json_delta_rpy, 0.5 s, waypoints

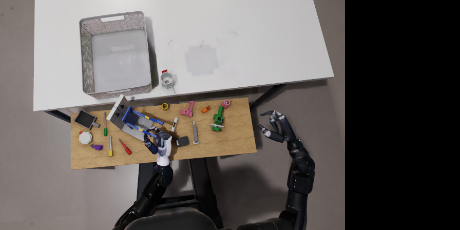R 335 -361 184, 28 91 31, 86 -38 35, 30, tips -55 88 160, -59 138 172, -48 91 112, -66 101 104, -85 106 97. L 377 60 95, 45 59 67, 80 -60 -1, 7, tips -5 101 161, -6 139 167, 13 109 112, 26 107 111, 47 108 113. Camera 208 -24 1061, 22 -3 -97, -16 -99 -1

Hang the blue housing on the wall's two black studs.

{"right": {"grip": 0.37, "thumb": {"thumb_x": 0.0, "thumb_y": 0.1, "thumb_z": 0.0}, "index": {"index_x": 0.0, "index_y": -0.4, "index_z": -0.1}, "middle": {"middle_x": 0.0, "middle_y": 0.0, "middle_z": -0.1}}, "left": {"position": {"x": 5.5, "y": 8.0, "z": 3.3}, "rotation": {"roll": 0.9, "pitch": -0.9, "yaw": -0.3}, "grip": 0.00, "thumb": {"thumb_x": 0.0, "thumb_y": -0.2, "thumb_z": 0.1}}}
